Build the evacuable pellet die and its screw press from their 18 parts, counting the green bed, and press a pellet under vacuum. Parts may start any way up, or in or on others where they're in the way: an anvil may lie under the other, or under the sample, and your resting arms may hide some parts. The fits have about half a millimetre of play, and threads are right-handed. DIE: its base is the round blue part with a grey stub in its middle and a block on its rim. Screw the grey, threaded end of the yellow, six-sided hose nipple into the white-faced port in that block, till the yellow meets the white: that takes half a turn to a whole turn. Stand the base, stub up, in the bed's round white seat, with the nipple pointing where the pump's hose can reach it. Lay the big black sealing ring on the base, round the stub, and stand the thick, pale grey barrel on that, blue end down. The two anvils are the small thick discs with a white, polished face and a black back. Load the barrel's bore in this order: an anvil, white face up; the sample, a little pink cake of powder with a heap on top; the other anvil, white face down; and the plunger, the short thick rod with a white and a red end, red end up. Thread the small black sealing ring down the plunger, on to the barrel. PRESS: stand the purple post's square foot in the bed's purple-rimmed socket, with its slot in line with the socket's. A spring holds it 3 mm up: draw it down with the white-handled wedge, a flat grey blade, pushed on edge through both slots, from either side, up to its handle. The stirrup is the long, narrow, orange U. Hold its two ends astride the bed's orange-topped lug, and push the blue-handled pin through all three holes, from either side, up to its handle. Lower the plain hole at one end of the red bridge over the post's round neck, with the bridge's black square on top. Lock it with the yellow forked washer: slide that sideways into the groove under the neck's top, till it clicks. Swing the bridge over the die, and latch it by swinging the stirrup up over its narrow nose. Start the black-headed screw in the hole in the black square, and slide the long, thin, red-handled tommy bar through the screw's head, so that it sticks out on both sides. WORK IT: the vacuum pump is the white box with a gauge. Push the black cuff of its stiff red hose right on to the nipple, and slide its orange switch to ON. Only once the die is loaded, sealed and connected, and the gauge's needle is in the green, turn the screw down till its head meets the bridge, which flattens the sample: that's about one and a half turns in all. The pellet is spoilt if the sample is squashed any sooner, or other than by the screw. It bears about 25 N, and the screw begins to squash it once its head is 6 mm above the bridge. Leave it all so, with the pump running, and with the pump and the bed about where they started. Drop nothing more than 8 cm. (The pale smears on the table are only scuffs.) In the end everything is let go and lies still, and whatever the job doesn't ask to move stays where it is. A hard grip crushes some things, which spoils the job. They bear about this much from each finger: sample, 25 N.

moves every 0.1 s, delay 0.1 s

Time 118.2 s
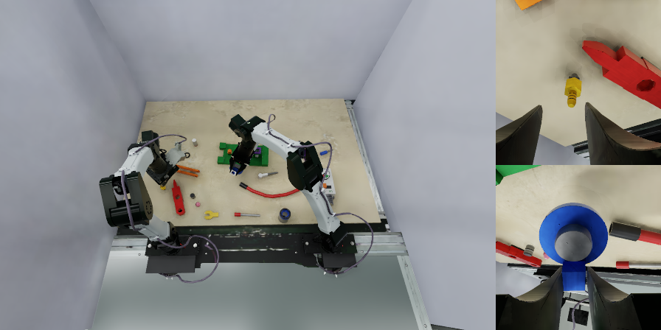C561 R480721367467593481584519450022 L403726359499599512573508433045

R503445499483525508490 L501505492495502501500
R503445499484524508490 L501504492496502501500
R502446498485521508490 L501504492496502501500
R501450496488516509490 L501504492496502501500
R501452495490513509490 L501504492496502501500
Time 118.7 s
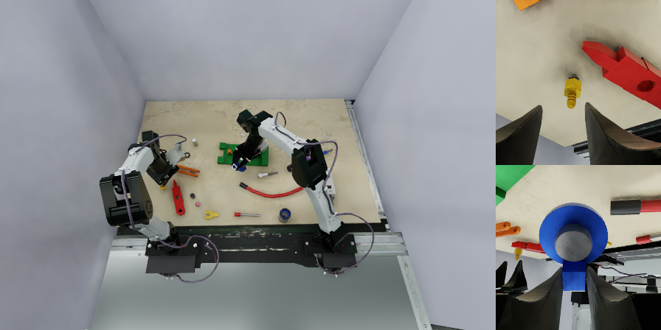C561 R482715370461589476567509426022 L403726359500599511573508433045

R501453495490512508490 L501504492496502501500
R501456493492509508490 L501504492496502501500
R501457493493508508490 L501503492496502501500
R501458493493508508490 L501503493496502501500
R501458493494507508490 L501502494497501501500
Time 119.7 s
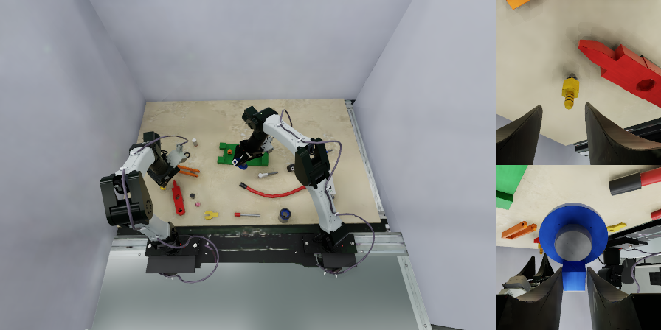C561 R483712372457586473552499415022 L403727358499600510572508431045

R501461491497502508490 L500501496
R501462490497502508490 L501500496
R501463491498501508490 L501500496
R500463491498501508490 L500500496
R500463491499501508490 L500500497
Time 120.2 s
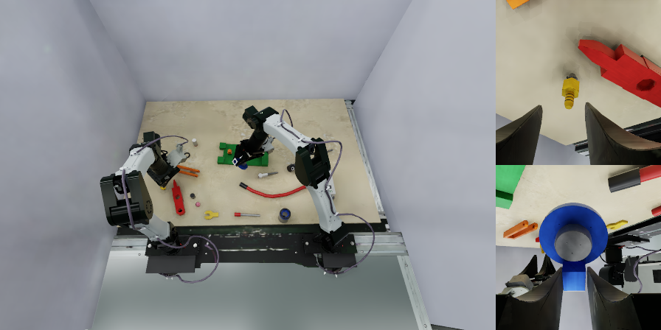C561 R483711372456586472551498414022 L403727358498600510572508431045

R500463491499501508490 L500500497
R500463491499501508490 L500500497
R500463491499500508490 L500501497
R500463491499500508490 L501500497
R500465492499500508490 L501500497
R500470493499500507490 L500500497
R500472494499500506490 L500500497
R500473494500500506490 L500500497
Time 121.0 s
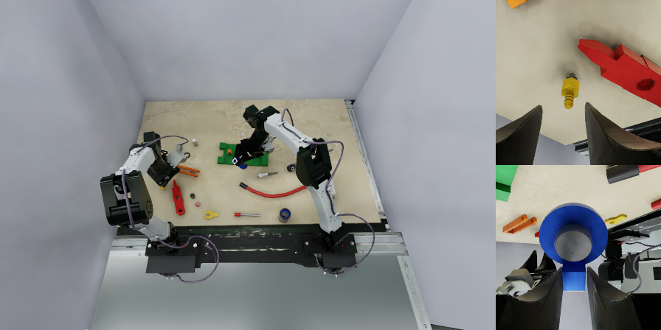C561 R483709371455585472551498414022 L403727358498600509572508431045

R500473494500500506490 L501500497
R500473494500500506490 L501500497
R500473494500500506490 L500500498
R500473495500500506490 L500500498
R500473494500500506490
R500473494500500506490
R500473495500500506490
R500473495500500506490
R500473494500500506490
R500500500500500500490 L500500500
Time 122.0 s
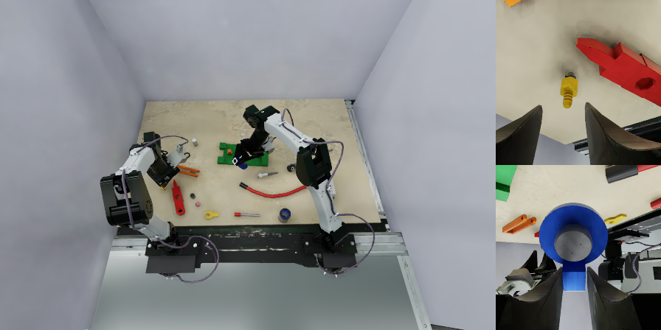C561 R483709371455585471551498414022 L403727357498600509572507431045

hold
hold
hold
R500498500 L500499501
R500498500 L500500500
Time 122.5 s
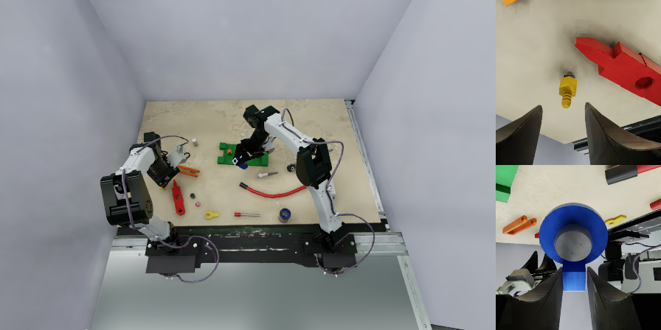C561 R483709371455585472551498414022 L403727357498600508572506431045

R500498500
R500498499
R499498499
R499498499
R500498499
R500498500
R500498499
R499498499
R499498499
R500498499
R500498500
R500498499
R499498499
R499498499
R500498499
hold
R500499500
R500500500
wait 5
R500494498
R500490496500500502490
R500489496
R500486496499500503490
R500483495499500504490
R500482495499500504490
R500480495499500505490
R499478494500500505490
R499476493500500505490
R499475493500500505490
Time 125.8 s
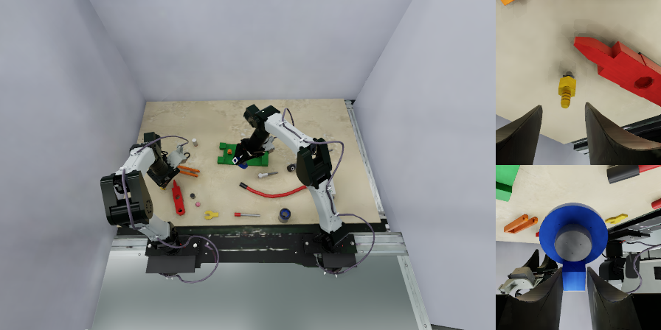C561 R483709372454584472550498414022 L403727357498600508572506431045

R500475493500500505490
R500474493500500506490
R500474493500500505490
R500475493500500505490
R500476493500500505490
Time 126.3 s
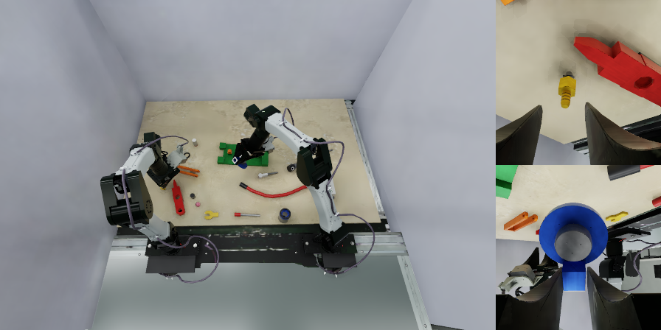C561 R483708372453584472550499414022 L403727357498600508572507431045

R500477493500500504490
R500477493501500504490
R501477493501500504490
R501477493501500504490
R501477493500500504490
R500479493500500504490
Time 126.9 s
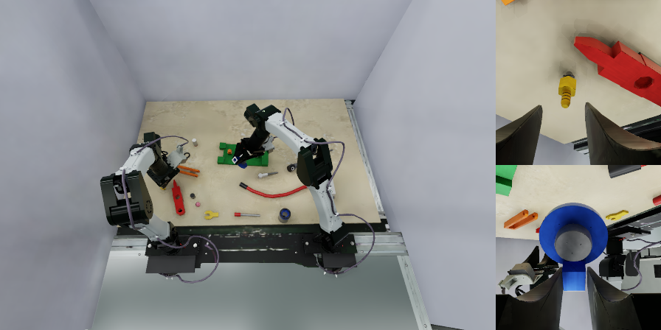C561 R483707371453584472550499414022 L403727357498600508572507431045

R500480493500500504490
R500480493500500504490
R501480493500500504490
R500480493500500504490
R501480493500500504490
R500480493500500504490
R500480493500500504490
R500480493500500504490
R501480493500500504490
R501480493500500504490
R501482494500500503490
R501486494
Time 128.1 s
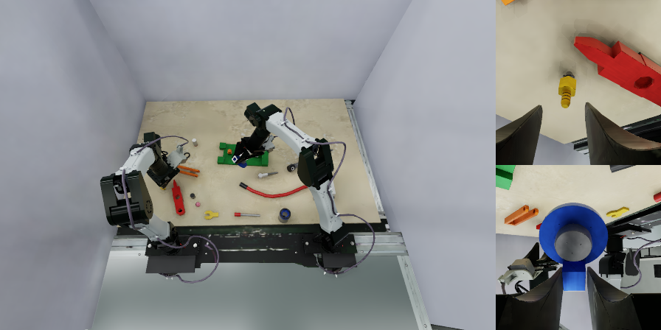C561 R483704371451583473550501414022 L403727357498600508572507431045

R501490494
R501491494
R501490494
R501491495
R501491494
R501491494
R501491495
R501491495
R501491494
R501491494
R501491494 L500504500498500499500
R501491495 L501508500497501499500
R501491495 L501510500496501499500
R501491495 L501513500496501499500
R501491495 L501515500495501499500
R501491495 L501513501495502499500
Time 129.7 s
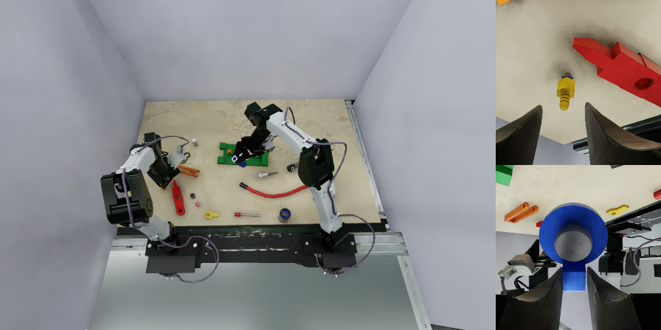C561 R483704371451583473550501414022 L403728356499600506572505431045

R501491495 L501513501496502499500
R501491495 L501512502496502499500
R501492496 L501511502497502499500
R501493496 L501511502497502499500
R501493495 L501509503498502499500
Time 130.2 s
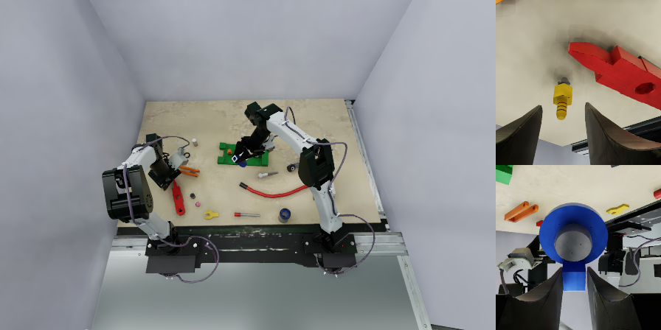C561 R483704371451583473550501414022 L403731356499600502572502430045

R501493496 L501507503
R501493496 L501507502
R501493496 L501506502
R501493496 L501506502
R501493496 L501506502
R501493496 L501506501
R501493496 L501506502
R501493496 L501506501
R500495497 L501506501
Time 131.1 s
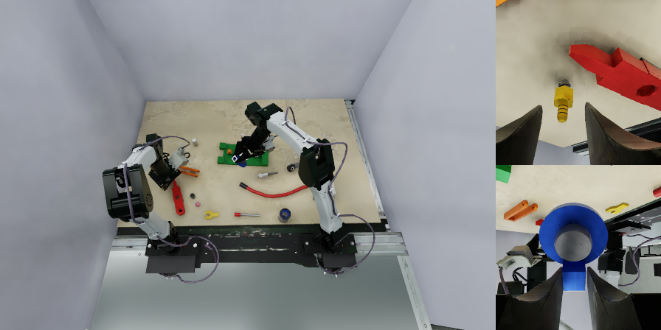C561 R483703370451582472550501414022 L403731356499600502571502430045

R500498498 L501506501
L501506501
L501506501
L501506501
L501504502
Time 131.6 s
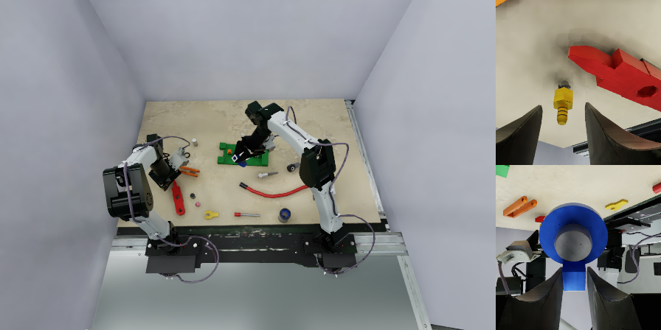C561 R483702370450582472550502414022 L403733356500600501571501429045

L501501502
L501500502
L501500502
L501500502
L501500502
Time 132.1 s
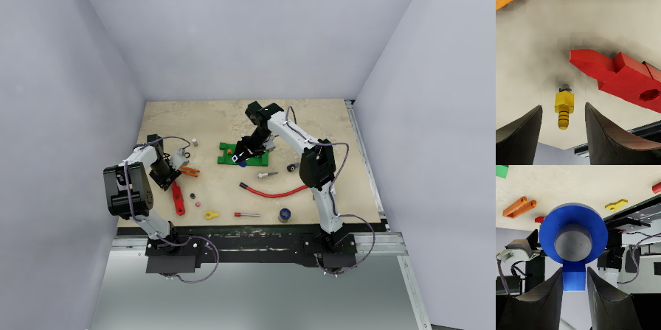C561 R483702370450582472550501414022 L403733356500600501570500429045

L501500501
L501500501
L501499502
L501499501
L501499501
L501499502
L501499502
L501499502
L501499502
L501499502
L501499502
L501499502
L501499502
L501499502
L501499502
L501501501
L500503501499501500500
L500504501
L500505501
L500502501
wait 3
